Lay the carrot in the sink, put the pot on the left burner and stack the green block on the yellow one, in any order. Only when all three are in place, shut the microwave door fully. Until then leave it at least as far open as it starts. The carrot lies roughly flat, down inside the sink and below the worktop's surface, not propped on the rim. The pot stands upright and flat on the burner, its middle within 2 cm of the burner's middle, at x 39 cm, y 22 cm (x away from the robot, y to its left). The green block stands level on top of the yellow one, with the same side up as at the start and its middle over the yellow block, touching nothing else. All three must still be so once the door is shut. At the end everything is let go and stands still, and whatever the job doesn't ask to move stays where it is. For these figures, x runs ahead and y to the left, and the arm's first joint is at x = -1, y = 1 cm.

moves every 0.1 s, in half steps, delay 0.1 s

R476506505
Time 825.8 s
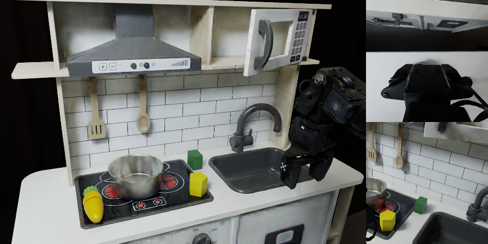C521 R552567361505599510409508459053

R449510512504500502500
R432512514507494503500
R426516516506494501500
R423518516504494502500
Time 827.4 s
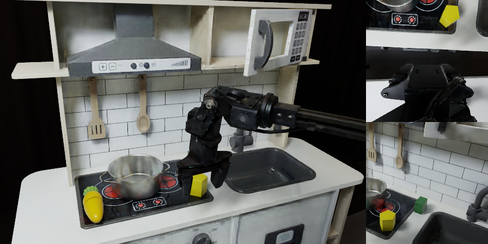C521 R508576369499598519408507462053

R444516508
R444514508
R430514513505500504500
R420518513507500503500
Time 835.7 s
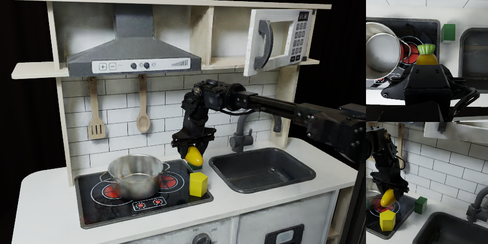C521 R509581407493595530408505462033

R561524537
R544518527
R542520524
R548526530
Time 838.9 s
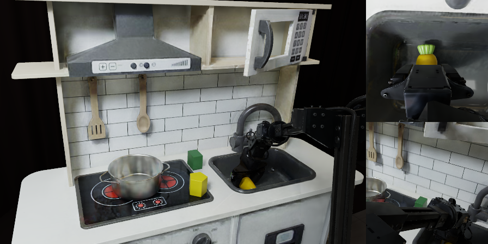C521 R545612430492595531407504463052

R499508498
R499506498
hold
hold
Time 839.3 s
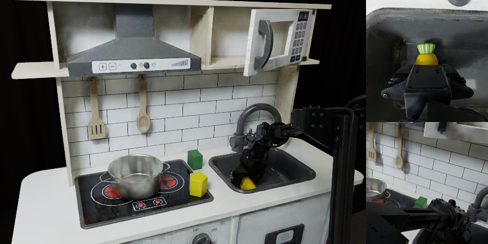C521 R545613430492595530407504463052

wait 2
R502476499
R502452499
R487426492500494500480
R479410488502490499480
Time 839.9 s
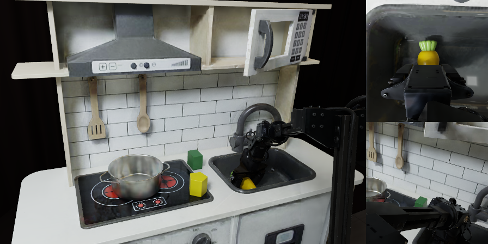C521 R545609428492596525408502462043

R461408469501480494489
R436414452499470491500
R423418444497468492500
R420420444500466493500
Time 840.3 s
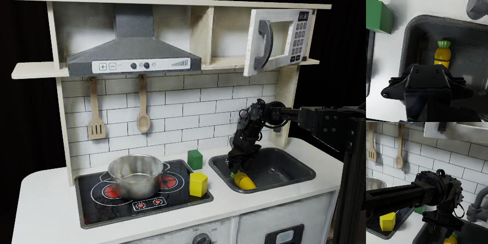C521 R535594420493598520416505446032

R428440451500470493500
R433458457498474494500
R438468458498478494500
R460476475500486497500
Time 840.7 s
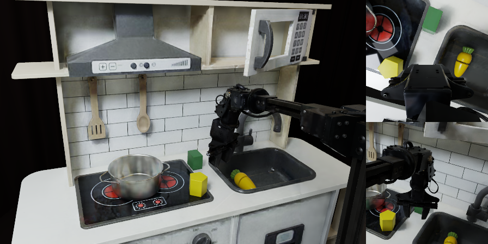C521 R522587411495599515428507431032

R458482476500486497500
R446486470498482497500
R432490460497476495500
R457492474498486497500
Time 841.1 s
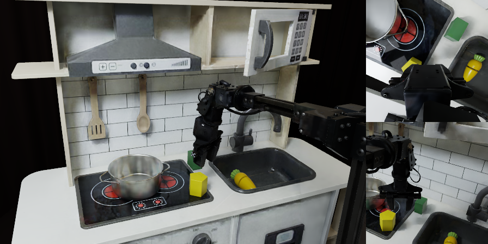C521 R513584405495599514437508423032

R457496477498486497500
R445498471495482493500
R432498463494478492500
R453498475497484495500
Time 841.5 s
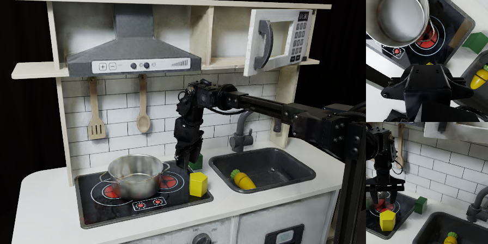C521 R502583400497599510446507416032

R456498480498486497500
R444496476497482495500
R429498470495478493500
R453500479497486495500
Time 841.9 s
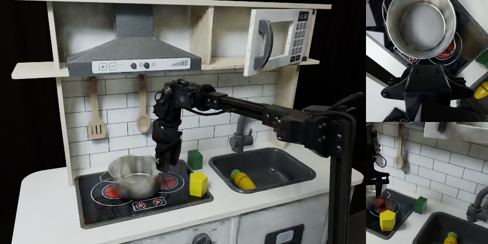C521 R492583395499600507457506410032

R458502483497488495500
R454498484497486495500
R449500480497484495500
R458502483497486495500
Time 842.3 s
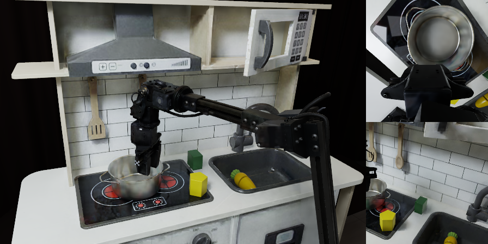C521 R483583392501600505464505407032

R469502488498490497500
R476502490498492497500
R479498488498492497500
R480498490499492498500
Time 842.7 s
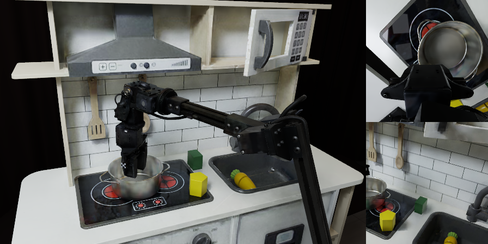C521 R478583391503600504468505405032

R483498490499494498500
R483498490499494498500
R483498490499492498500
R484498492499494498500
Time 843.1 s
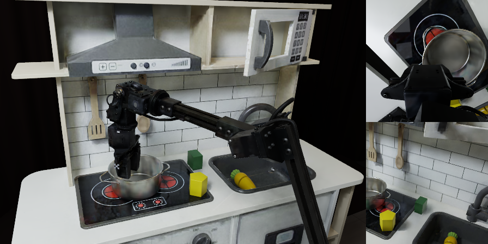C521 R475583390504600503472504404032

R491496494
R495498493
R499498496
R498496497
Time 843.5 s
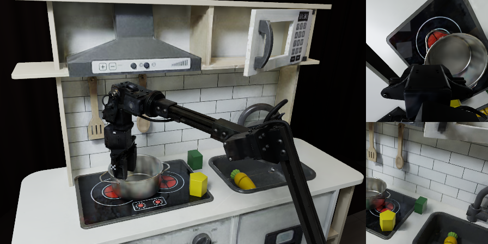C521 R474583390504600503472504404032

R498494497
R498494494
R499498496
hold
hold
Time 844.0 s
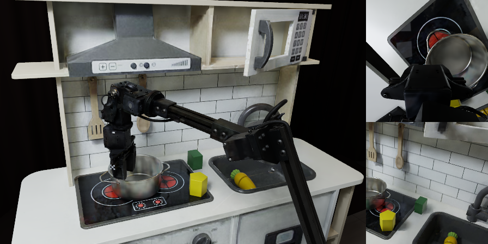C521 R474583389504600503473504404032

hold
R500514500
R500530500
R500536500
R500532500
R500526500
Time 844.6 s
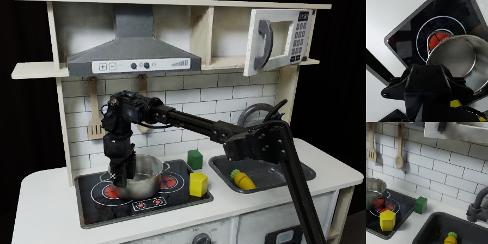C521 R474589389505600503473504404032

R500520500
R500510500500500500467
R500502500501500502467
R501500502501500502483
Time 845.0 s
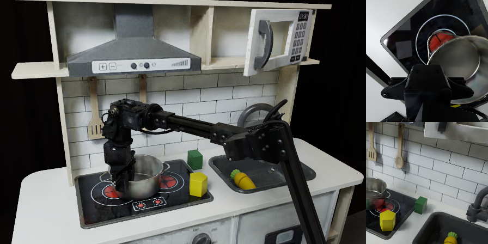C521 R474591390505600504474505403008

R501502502500502500492
R501502502500502500492
R501504502500502500492
R500490500
R501476502
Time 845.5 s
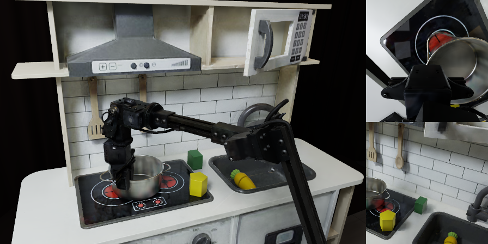C521 R474591390505600504474505403008

R501468502
R500466500
R500476503
R500488503
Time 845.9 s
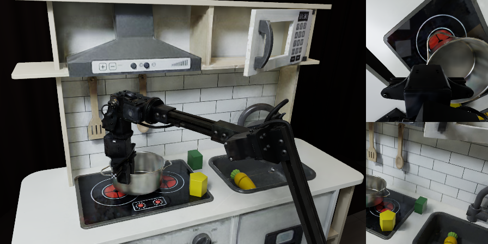C521 R475587389506600504474505404007

R500492503
R498494501
R498494501
R498496501
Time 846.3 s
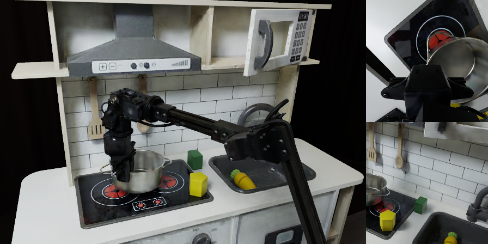C521 R474586389505600504474505404007

hold
hold
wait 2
R483500493
R465502486
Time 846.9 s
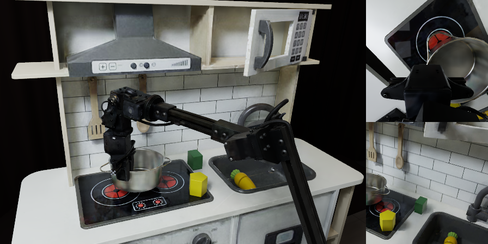C521 R474585390505600504474505404007

R459508480
R462512481
R468510486
R483506493
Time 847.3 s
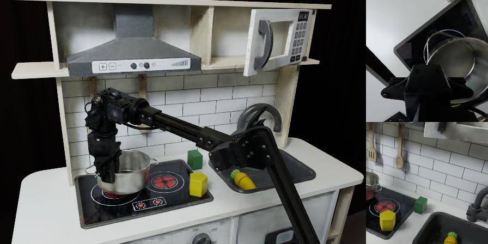C521 R466586387505600504475505403007

R491514494
R491516494
R491516494
R489518495
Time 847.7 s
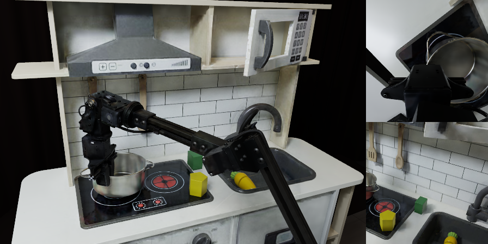C521 R465588386505600504475505403007

R495512496
R498514497
R499516498
R497514500
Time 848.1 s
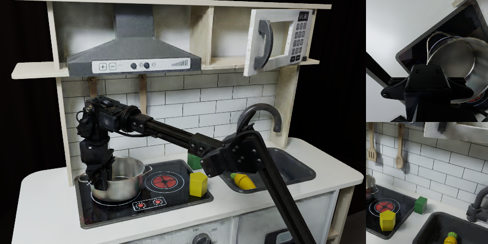C521 R464590386505600504475505403007

R499508498500500500525
R500506497499500498525
R500504497499500498518
R499504498
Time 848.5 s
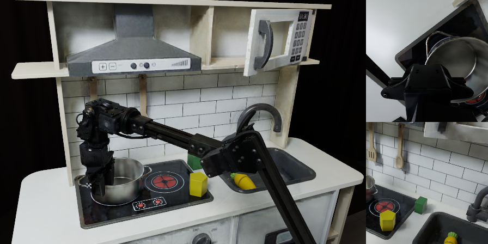C521 R464591386505600504475505403031

R499504498
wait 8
R500478500
R500452500
R510452510503506505515
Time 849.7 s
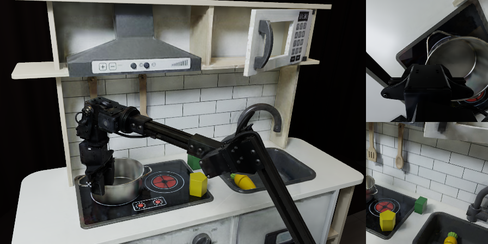C521 R464586385506600504475505403031

R521462522505510507515
R541476537506520508508
R555482549508528511500
R556484551507524510500
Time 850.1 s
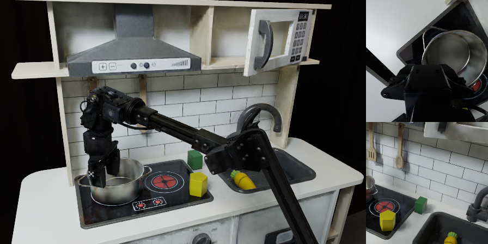C521 R469585389503600505465506406046

R554484548508524511500
R557488553510528510500
R555484549509526509500
R555486549510526510500
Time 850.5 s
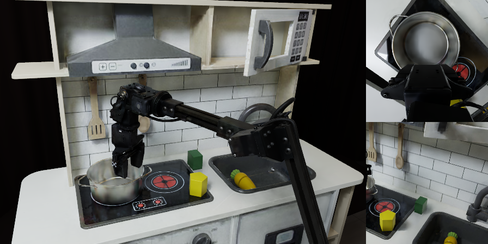C521 R478584398499600509450507414046

R560490553511528512500
R555488547509524509500
R559488549509526509500
R562490552510528510500
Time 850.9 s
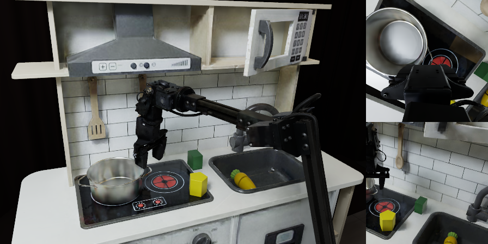C521 R487584406494599515436508424046

R555488547509526509500
R556490548509526509500
R560490550510528510500
R558492547509526509500
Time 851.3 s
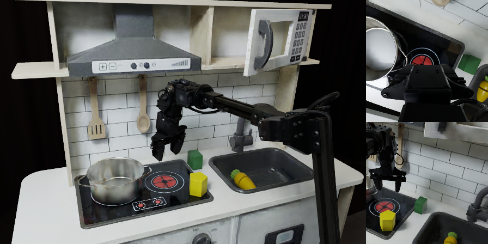C521 R497584415492597521423507437046

R553496540509524509500
R547500538509522509500
R545500532505520507500
R540498528505518507500
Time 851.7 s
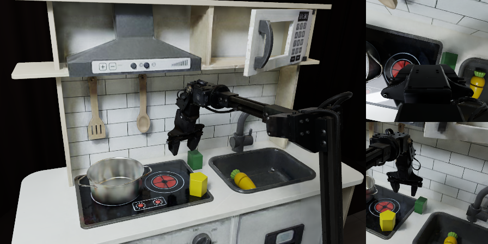C521 R505585422491596526414506449046

R526496519505512504500
R520500515504508502500
R518502512505508504500
R521504512503510505500
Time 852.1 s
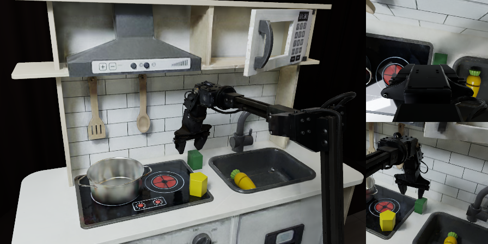C521 R508586425491595529411505454046

R521502512502510503500
R519498513504508502500
R518502512504508502500
R518504512504508502500
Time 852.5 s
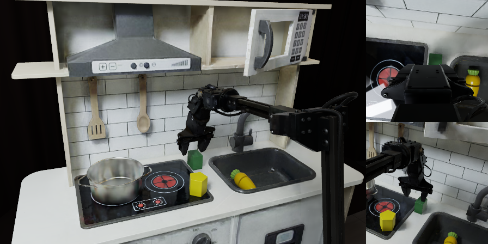C521 R510588426491595530409504458046

R516500508502506503500
R512496506
R513494505
R511494505
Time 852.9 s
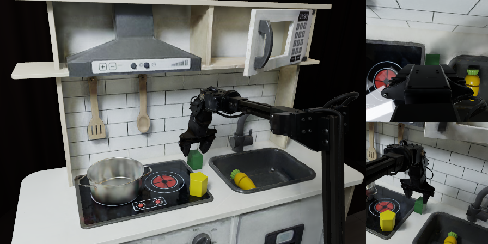C521 R511589427491595531409504459046

R508494504
R508494504
R507494503
R504496502
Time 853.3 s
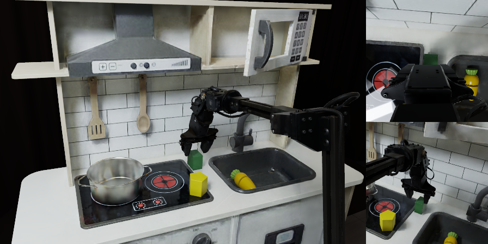C521 R512588427491595531408504460046

hold
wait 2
R499516506
R495530511
R495542511
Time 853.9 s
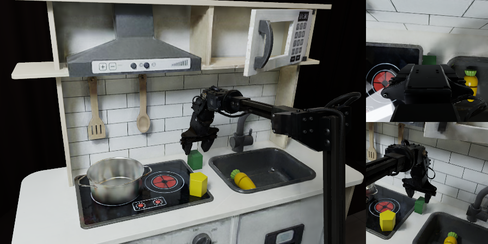C521 R511588429489593534408504460046

R497542512
R497540510
R497534507
R497522502498500497460
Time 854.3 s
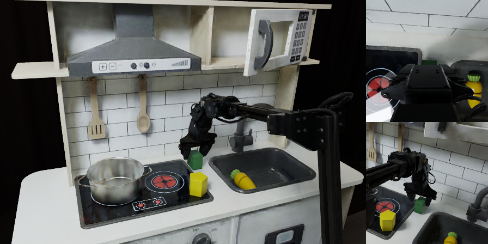C521 R511593431489593534408504460046

R498516501498500497460
R499510498497500500469
R499510498497500500474
R497510500497498500474
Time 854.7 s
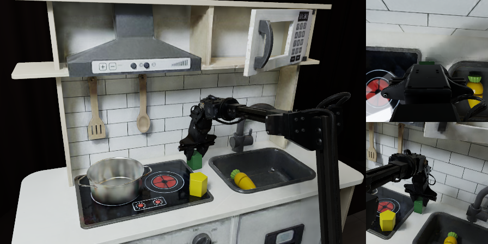C521 R511594431490593534408504461026

R499512498496498498474
R500494500
R499476498
R499468498
R497460502
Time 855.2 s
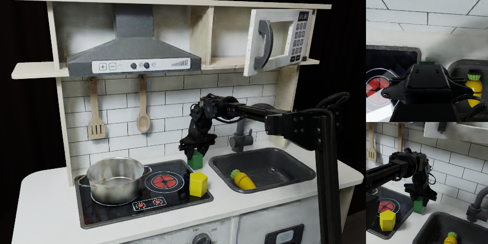C521 R511592430491594532408504461026

R497474502
R497486500
R497490500
R497492500
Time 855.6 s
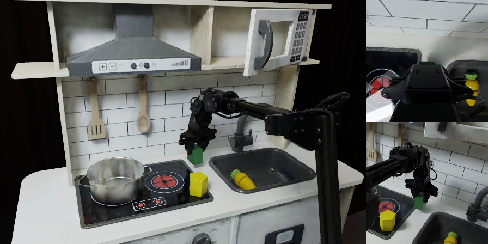C521 R511590431491594532408504461026

R497492500
R497492500
R497492500
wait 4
R502484482
R500470463
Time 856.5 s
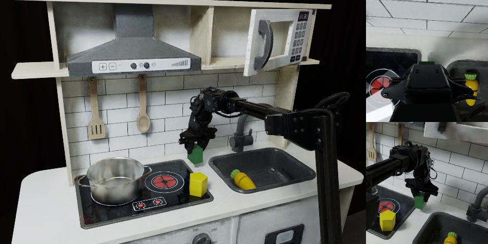C521 R511589431491595531408504461026

R501462443
R496462432
R494464433
R498476432
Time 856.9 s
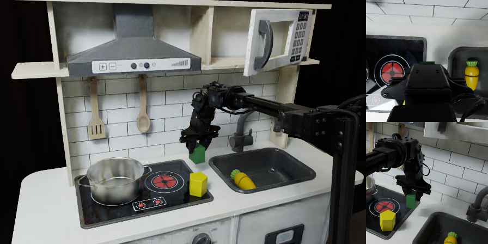C521 R512583419491595531408503462026

R499486430
R497488444
R496490454
R498494460
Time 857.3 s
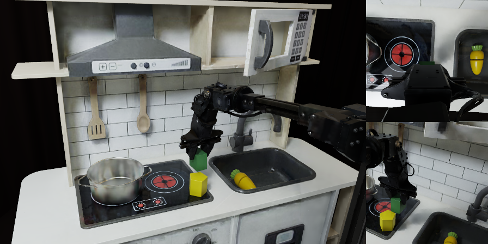C521 R512582407492595530408504462026

R498496462
R497494475
R496502483
R498510487
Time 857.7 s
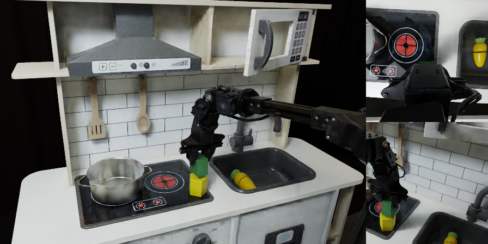C521 R512582402491595530408504462026

R500510486
R499508488
R499508491
R500512493
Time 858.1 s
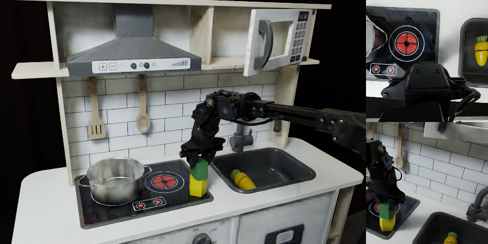C521 R512583401490594532408504462026

R498518494
R498520494
R498514494499500498521
R498510494499500498521
